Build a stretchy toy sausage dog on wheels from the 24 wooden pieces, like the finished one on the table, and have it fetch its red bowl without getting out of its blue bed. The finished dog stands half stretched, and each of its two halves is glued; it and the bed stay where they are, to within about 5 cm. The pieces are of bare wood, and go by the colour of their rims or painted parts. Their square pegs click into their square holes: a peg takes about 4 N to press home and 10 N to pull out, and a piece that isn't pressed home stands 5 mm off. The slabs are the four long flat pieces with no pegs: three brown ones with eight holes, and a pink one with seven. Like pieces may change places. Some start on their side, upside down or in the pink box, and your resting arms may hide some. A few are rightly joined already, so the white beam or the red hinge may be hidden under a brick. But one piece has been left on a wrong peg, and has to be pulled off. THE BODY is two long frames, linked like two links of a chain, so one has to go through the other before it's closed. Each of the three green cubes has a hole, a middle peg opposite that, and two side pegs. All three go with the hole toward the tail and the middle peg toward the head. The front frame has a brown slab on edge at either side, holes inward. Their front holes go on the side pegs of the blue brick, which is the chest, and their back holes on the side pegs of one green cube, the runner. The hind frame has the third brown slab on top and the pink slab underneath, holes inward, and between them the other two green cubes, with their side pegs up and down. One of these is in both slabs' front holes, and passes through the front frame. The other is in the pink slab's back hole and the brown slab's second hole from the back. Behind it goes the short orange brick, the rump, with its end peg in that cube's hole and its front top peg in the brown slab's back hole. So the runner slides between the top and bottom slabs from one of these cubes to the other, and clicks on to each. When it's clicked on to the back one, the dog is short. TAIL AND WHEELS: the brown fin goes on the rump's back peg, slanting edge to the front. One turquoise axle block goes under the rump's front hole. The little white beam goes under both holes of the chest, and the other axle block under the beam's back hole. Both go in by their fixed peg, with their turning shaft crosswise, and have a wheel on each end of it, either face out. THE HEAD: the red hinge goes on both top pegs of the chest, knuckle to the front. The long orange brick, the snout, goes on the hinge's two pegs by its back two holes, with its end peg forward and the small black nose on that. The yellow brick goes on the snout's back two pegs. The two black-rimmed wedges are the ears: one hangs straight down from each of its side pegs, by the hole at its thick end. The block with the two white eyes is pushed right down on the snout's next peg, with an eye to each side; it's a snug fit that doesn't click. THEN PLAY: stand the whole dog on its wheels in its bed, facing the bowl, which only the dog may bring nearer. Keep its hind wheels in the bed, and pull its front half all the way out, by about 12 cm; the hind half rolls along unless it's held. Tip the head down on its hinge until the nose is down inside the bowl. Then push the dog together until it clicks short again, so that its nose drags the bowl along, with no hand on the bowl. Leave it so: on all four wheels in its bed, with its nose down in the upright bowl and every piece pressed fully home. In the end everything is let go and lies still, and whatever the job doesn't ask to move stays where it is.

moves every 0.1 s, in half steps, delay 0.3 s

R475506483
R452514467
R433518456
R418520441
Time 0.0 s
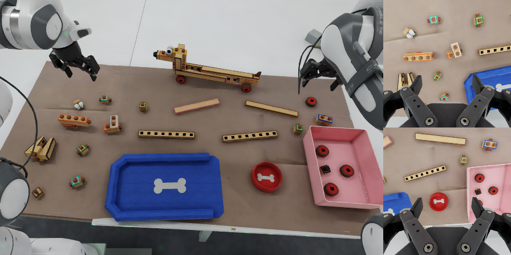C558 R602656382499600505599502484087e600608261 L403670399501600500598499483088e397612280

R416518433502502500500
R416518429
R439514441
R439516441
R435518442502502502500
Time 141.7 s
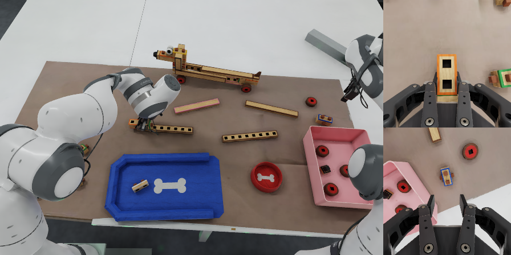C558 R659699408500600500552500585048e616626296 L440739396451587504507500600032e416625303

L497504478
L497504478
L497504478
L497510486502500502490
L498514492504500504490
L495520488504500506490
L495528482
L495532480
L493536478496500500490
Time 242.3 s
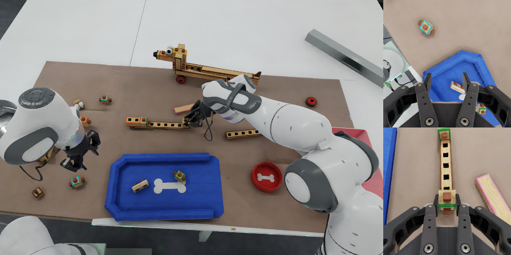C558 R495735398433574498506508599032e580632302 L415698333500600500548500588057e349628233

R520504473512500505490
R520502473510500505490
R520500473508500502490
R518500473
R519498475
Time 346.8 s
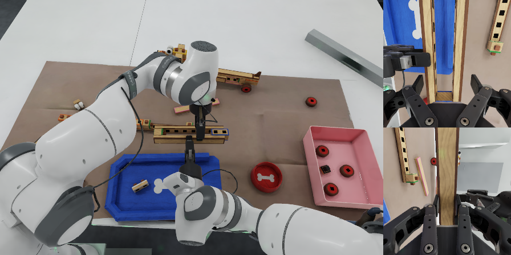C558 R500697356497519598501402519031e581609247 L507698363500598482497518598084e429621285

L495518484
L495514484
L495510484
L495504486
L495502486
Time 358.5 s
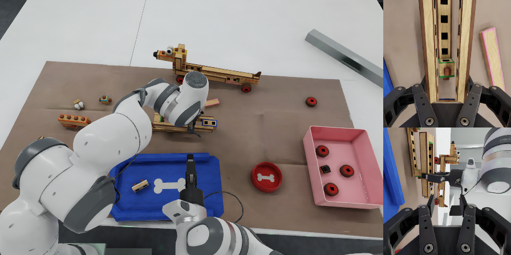C558 R501694336497519598500402519049e586611225 L500730393496599516506485599064e435627291

R498498502
R498496502 L500504498502500504490
R498498502 L500510498502500506490
L500514500504500506490
L498518502504498506490
L498518504504498506490
L496518506504498504490
L498514506506498504490
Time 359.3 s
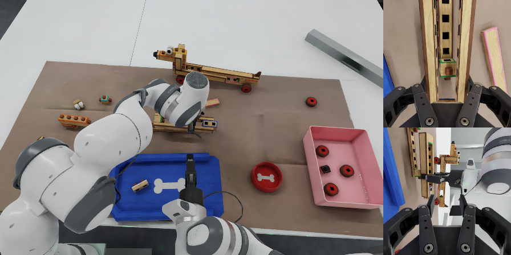C558 R500694336497519598501402519049e586611226 L500731392496599515506485599064e435627291

L498512506506498504490
L501508510506498502490
L501506514506498502490
L501504518506498502490
L501502520506498502490
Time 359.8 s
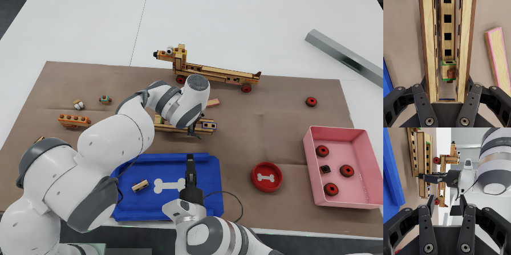C558 R500694336497519598501402519049e586611226 L500734392495599514506486599064e436628291

L501504520498498500490
L499506520490498499490
L499506516482498497490
L501508514478500495490
L503510512480502497490
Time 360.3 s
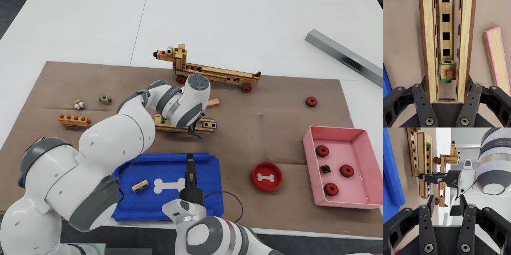C558 R501694336497519598501402519049e586611226 L500734392495599514506486599064e437628292

L505512510484502497490
L506518506490502499490
L506520502
L504518500
L502518500
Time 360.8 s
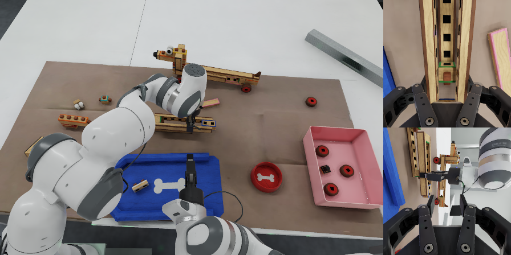C558 R501694336497519598501402519049e586611226 L499734393497600501505499600064e437632297

L500518500
L500516502
L500520502
L500524504
L500520504
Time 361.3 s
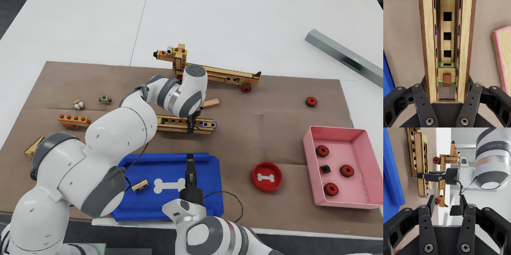C558 R501694336497519598501402519049e586611226 L500737393497600499505501600064e438634299

L500522506
L500524506504500502490
L500524506
L500522506
L500518506
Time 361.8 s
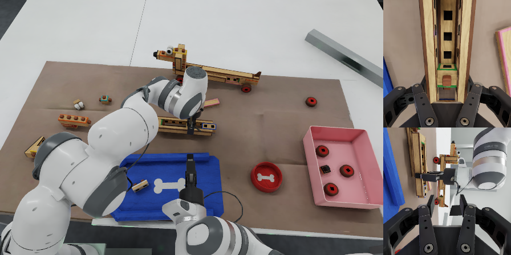C558 R501694336497519598501402519049e586611226 L500739392496600498505502600064e439634299

L500516504
L498516504
L498516504
L498516504
L498514504
L498508502
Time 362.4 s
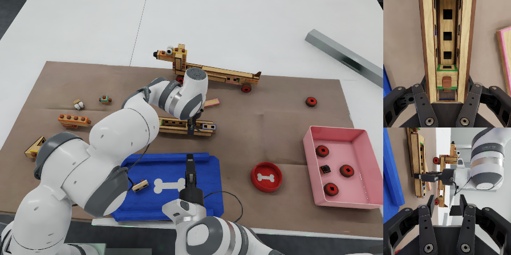C558 R500694336497519598501402519049e586611226 L500741393496600499506502600064e439635299

hold
hold
hold
L496500500502500502518
L496500500502500502518
L496500500502500502518
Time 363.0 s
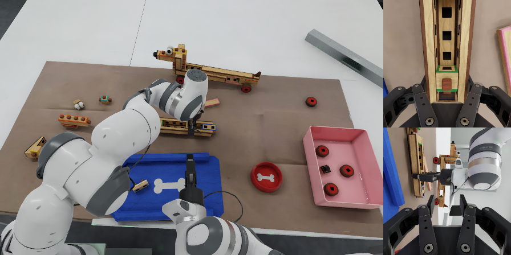C558 R500694336497519598501402519049e586611226 L500742393496600499506501600064e440636300

L496500500502500502514
L496500498
L494498498
L496498498
L496498498
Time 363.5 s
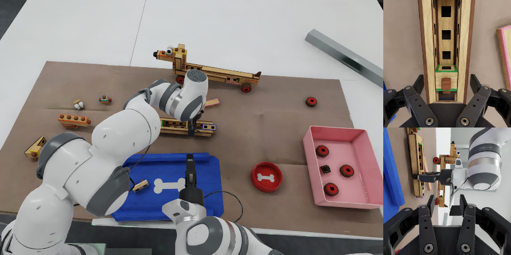C558 R500694336497519598500402519049e586611226 L501743393496600500506500600082e440636300

L496496498
L498496498
L498496498
R499508524484500501538 L500468498
R499516548470502502538 L500440500
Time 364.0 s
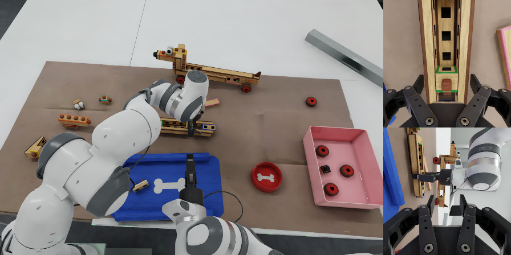C558 R500694336497519598500402519049e586611226 L500743393495600500506500600082e440636300

R498522564460502500537 L486414499498500496500
R500524570456504499525 L472398500498500494500
R498528562456504497514 L462400500496500492500
R495530552456502499500 L440422497495502490500
R493530547458502498500 L420446495495504488500
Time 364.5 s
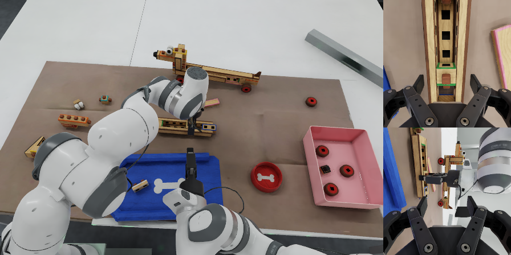C558 R500694341496526596502403526073e586611228 L500739394496600501506499600082e439634299

R493526545458500498500 L405462491495506486500
R492520529468500500500 L427478490495506486500
R490518531468500500500 L429484488495506484500
R490518531468500500500 L431488488495506482500
R488520537464498500500 L423492490495506480500
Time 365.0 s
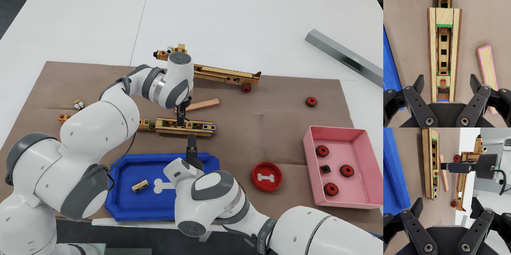C558 R501699354499549587502413549087e586609240 L488724396500600501503499600082e430626295

R488514531470498500500 L441492491497506482500
R488516535468498502500 L437490492497506482474
R486518535466498502500 L435486492497506480474
R484518541462496502500 L424486494497506480474
R484512531472496502500 L442486495497504482490
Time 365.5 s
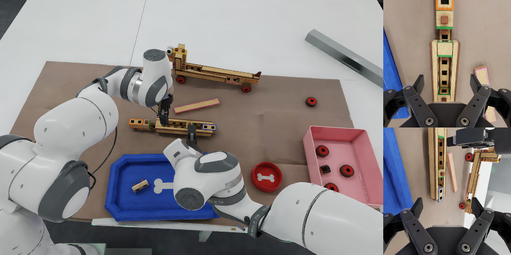C558 R501701361501562578503422562087e585609249 L473723396505600500503499600082e421621292

R484514535470496504500 L438486496499504482500
R482516535468496504500 L438484496499504480500
R484516541464496504500 L428486496499506478500
R484510533472496504500 L444486497499506482500
R484512535472498502500 L440484497501504480500
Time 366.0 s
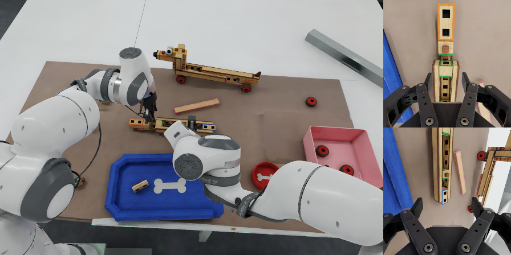C558 R502704368501575566504434575087e585609258 L459722396510599499503500600055e415618290

R484514535468498502500 L438484498501504480500
R484514539464498502500 L428484500501504478500
R482510533472496504500 L444484499501504482500
R482516543466496504500 L456506501501504482500
R481522549458496504500 L470530498501506482500
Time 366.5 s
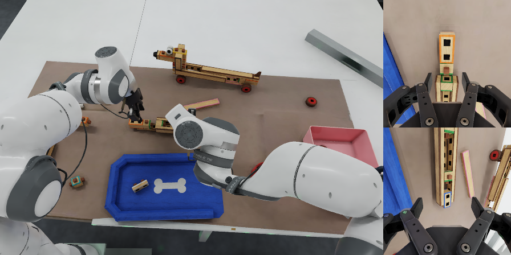C558 R502707375502585553505447585087e584612268 L445722397516599498503501600055e409616288

R479526559450496503500 L486528499501506484500
R474530570446496505500 L494520502501504488500
R470542566444496507500 L502506508503504490500
R465548554446496509500 L509496514503504490500
R462542538457496511500 L511494513503504490500
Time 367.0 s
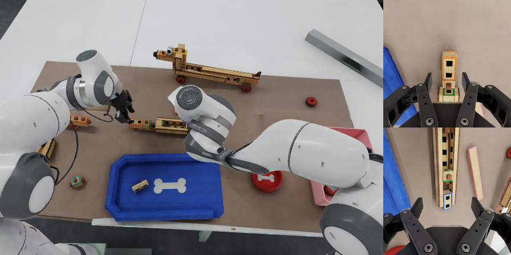C558 R503710384504594534506466594087e583617282 L435725395522598497504502600055e406615287

R459538520469494510500 L509494514504504492500
R458530502478494509500 L505496512502504494500
R459520488484492507500 L503498510
R461512482486492507500 L502498508
R467508482488492507500 L502498508
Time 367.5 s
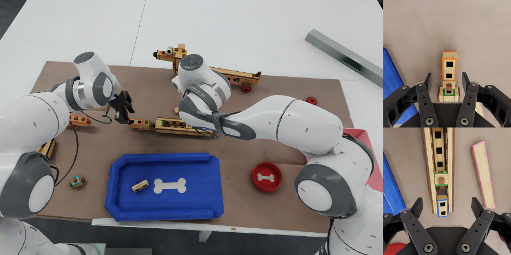C558 R504719395503599510509490599087e581630300 L436726395524597498504501600055e406615287

R469508484488492507500 L504500506
R471510486490492507500 L504502504
R471512486490492507500
R471508486490492507500
R471502486492492506500
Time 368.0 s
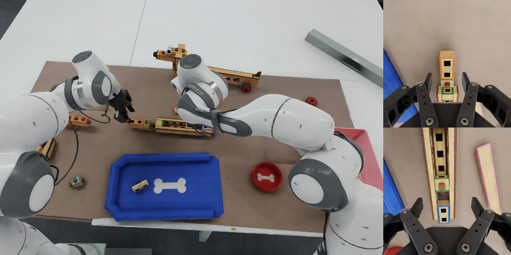C558 R503724395502600504510495599087e579634304 L436725397526597499505500600055e406615288

R471496486492492506500
R471492486494492504500 L498496498
R471490484494490504500 L498496498
R471490484494490504500
R475492485494492504500
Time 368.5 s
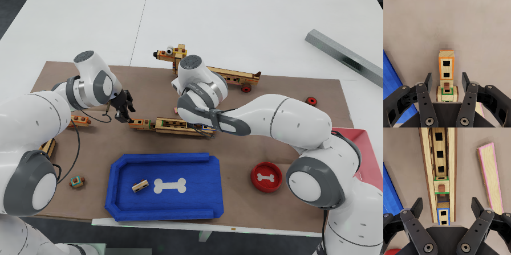C558 R503726396502600503510497599087e579636306 L436726397526597498506501600055e406616288

R485496491496496504500
R494498496
hold
R504502502
hold
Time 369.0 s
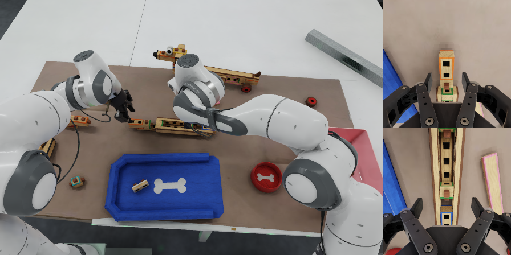C558 R499725394500600500506500600087e577636305 L436726397526597498506501600055e406616289

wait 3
R500524500 L508528498
R500544500 L514552497
R500554500 L516566499
R500562500 L514576503
R502560500 L512574505
